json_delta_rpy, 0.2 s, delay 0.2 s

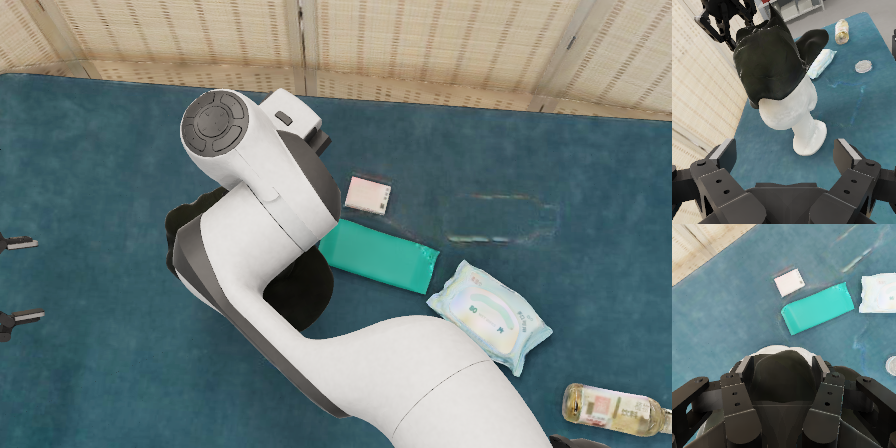R 476 111 365, 15 -12 -98, -56 -83 2, 52. L 317 417 365, 36 -79 -49, -90 -15 -42, 85. Camera 138 -1 1377, 28 3 -96, 12 -99 0

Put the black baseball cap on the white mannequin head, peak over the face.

{"right": {"position": {"x": -2.6, "y": 1.4, "z": -12.5}, "rotation": {"roll": 0.3, "pitch": -0.1, "yaw": -0.5}, "grip": 0.16}}
